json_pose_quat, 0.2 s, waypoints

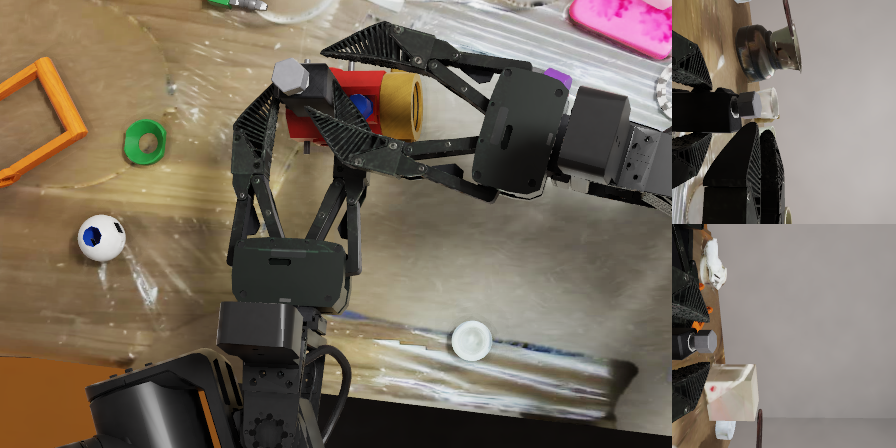R 307 -6 153, 28 96 5, 96 -28 1, 38. L 314 22 100, 99 -2 -10, -3 -99 -12, 39. Camera 146 -210 901, 8 25 -96, 2 -97 -25
{"right": {"position": [0.307, -0.006, 0.153], "rotation": [0.434, -0.549, -0.417, -0.580], "gripper": 0.038}, "left": {"position": [0.314, 0.022, 0.100], "rotation": [0.033, -0.740, 0.054, -0.670], "gripper": 0.039}}

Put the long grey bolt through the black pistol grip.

{"right": {"position": [0.301, -0.029, 0.153], "rotation": [0.431, -0.533, -0.450, -0.573], "gripper": 0.039}, "left": {"rotation": [0.034, -0.740, 0.054, -0.669], "gripper": 0.000}}
